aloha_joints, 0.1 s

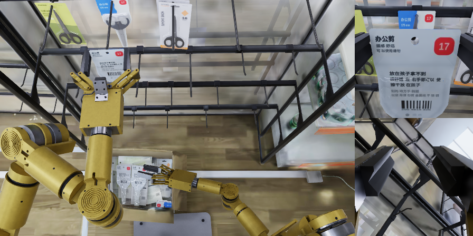R joints -102 93 77 -76 93 41 113, 323 99 595, 30 93 -21, -61 36 71, 43. L joints -31 103 -17 -91 -38 127 -87, 497 108 1250, 98 1 -18, 1 -100 0, 84. Camera 68 -50 1909, 35 -1 -94, -5 -100 -1
[-0.540, 1.806, -0.294, -1.581, -0.657, 2.220, -1.521, 0.92, -1.774, 1.618, 1.347, -1.319, 1.620, 0.724, 1.974, 0.48]

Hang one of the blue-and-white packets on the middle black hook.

[-0.561, 1.785, -0.264, -1.595, -0.687, 2.203, -1.545, 0.77, -1.774, 1.618, 1.347, -1.319, 1.620, 0.724, 1.974, 0.49]
